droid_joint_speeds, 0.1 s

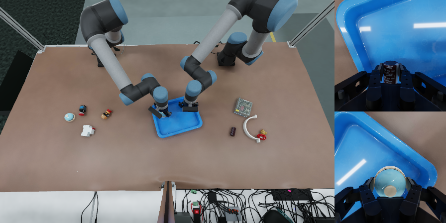R joints -146 -49 78 -119 -90 73, 517 -11 61, 0 0 -100, -62 -79 0, 62. L joints -230 -64 102 -129 -90 -48, 485 160 68, 0 0 -100, -3 -100 0, 29. Camera 828 35 938, -34 -2 -94, -1 100 -2

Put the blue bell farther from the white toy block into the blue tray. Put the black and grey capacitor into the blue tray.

[0.00, 0.03, 0.02, -0.05, 0.00, 0.00, 0.74, 0.00, 0.04, 0.02, -0.06, 0.00, 0.00, 1.00]
